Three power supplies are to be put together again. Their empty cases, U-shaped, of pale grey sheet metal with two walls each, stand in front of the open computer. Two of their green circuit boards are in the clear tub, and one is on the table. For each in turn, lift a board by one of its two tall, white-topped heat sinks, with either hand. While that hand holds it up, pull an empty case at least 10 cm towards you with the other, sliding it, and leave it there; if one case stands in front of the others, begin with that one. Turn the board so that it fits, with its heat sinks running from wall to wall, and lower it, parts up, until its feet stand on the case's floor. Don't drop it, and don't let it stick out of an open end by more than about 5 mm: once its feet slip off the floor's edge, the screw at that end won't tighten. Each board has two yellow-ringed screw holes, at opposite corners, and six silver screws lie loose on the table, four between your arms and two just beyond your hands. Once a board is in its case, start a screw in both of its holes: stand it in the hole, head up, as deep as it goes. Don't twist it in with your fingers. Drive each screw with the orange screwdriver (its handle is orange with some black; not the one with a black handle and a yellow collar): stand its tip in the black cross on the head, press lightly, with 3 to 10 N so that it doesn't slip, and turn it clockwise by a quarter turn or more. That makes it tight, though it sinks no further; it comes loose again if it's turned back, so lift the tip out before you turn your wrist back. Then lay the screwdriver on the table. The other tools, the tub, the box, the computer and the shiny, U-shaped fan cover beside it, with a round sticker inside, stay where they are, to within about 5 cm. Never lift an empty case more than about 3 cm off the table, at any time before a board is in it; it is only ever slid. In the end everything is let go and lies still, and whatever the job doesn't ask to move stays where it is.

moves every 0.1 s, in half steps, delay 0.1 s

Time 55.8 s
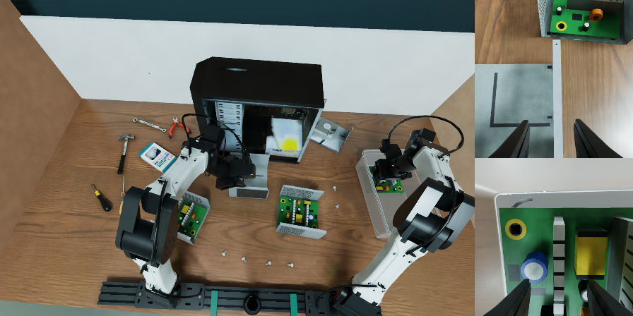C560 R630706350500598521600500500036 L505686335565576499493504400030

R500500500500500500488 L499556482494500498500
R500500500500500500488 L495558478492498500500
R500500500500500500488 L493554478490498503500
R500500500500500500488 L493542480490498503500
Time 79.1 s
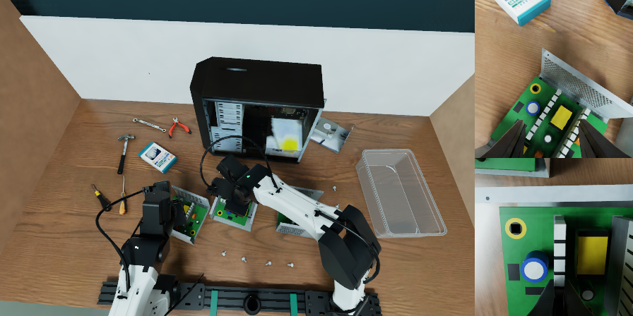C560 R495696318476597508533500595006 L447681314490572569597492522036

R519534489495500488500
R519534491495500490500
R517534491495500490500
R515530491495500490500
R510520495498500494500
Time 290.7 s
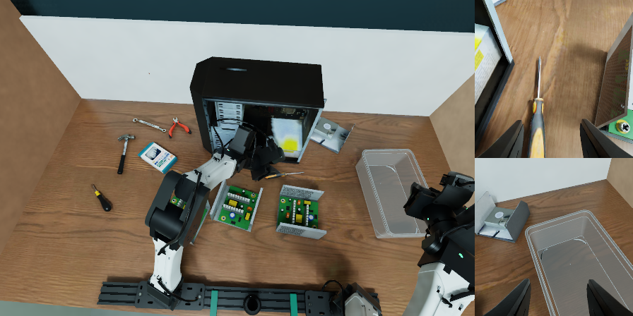C560 R618647313528546584594505466038 L533691349580559511515498401038

hold
hold
hold
hold
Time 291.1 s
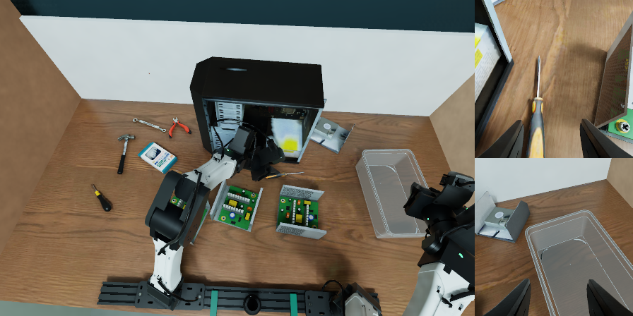C560 R618647313528546584594505466038 L533691349580559511515498401038

hold
hold
hold
hold
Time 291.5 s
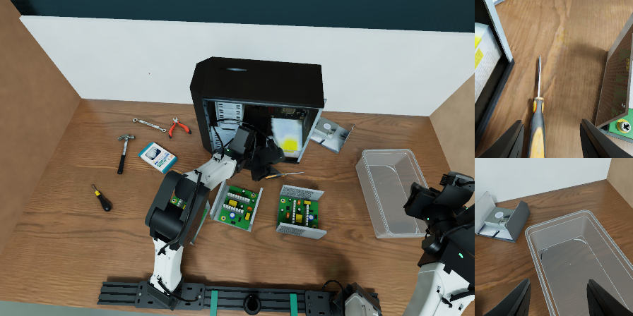C560 R618647313528546584594505466038 L533691350580559511516498401038

hold
hold
hold
hold
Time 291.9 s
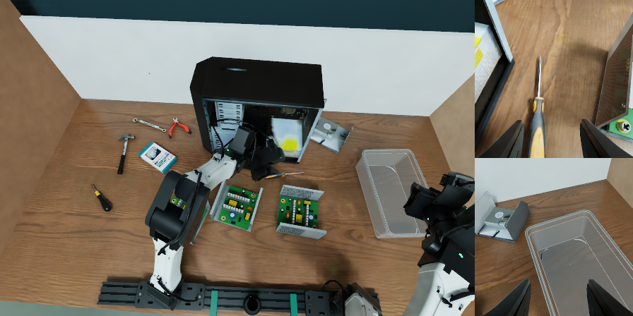C560 R618647313528546584594505466038 L533691350580559511516498401038

done
